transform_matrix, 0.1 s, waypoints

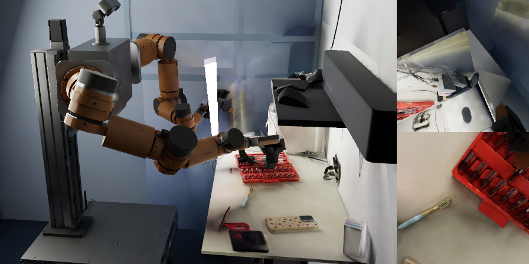R 606 -18 45, 9 -7 -99, -99 -13 -8, 30, tips -95 -79 144, -90 -107 147, -67 -124 144, -38 -91 41, -19 -109 34. L 427 506 133, 93 -2 -36, -10 95 -30, 151, tips -94 46 167, -183 207 116, -159 231 111, -37 91 43, -19 109 34. Camera 519 -1836 857, -10 93 -34, 99 11 0
right matrix: 0.127 -0.988 0.085 0.606 -0.988 -0.133 -0.073 -0.018 0.084 -0.075 -0.994 0.045; gripper: 0.030; thumb: -0.095 -0.079 0.144; index: -0.090 -0.107 0.147; middle: -0.067 -0.124 0.144; ring: -0.038 -0.091 0.041; little: -0.019 -0.109 0.034
left matrix: -0.342 -0.096 0.935 0.427 -0.311 0.950 -0.016 0.506 -0.887 -0.296 -0.355 0.133; gripper: 0.151; thumb: -0.094 0.046 0.167; index: -0.183 0.207 0.116; middle: -0.159 0.231 0.111; ring: -0.037 0.091 0.043; little: -0.019 0.109 0.034

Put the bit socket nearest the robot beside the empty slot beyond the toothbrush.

right matrix: 0.127 -0.988 0.083 0.605 -0.989 -0.133 -0.071 -0.017 0.081 -0.073 -0.994 0.044; gripper: 0.029; middle: -0.067 -0.124 0.145; ring: -0.038 -0.091 0.042
left index: -0.183 0.207 0.115; ring: -0.037 0.091 0.042
